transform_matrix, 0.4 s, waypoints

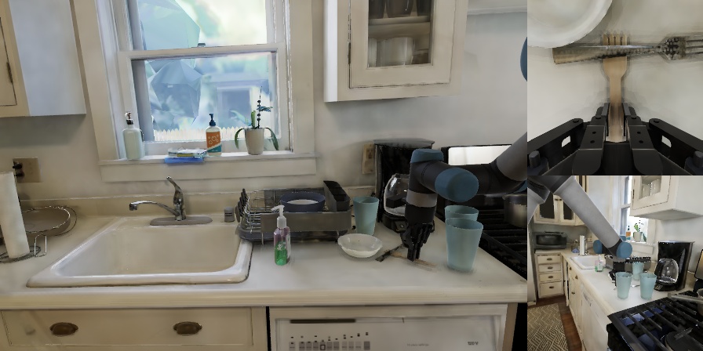R 599 -124 28, 7 1 -100, 9 -100 0, 13. Camera 50 672 464, 85 -48 -21, -50 -87 -4
matrix: 0.993 0.090 0.071 0.599 0.090 -0.996 0.009 -0.124 0.072 -0.002 -0.997 0.028; gripper: 0.013

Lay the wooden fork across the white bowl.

matrix: 0.954 0.098 -0.284 0.587 0.094 -0.995 -0.028 -0.126 -0.285 0.001 -0.959 0.074; gripper: 0.000
